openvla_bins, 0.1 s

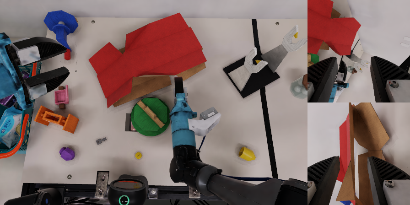R 73 -49 631, -1 -85 53, 12 52 84, 40. L -199 -89 462, 66 -46 59, 17 -68 -71, 47. Camera 700, -1 -27 -96

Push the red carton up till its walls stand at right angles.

128 128 128 128 128 127 110 128 125 126 128 131 126 129
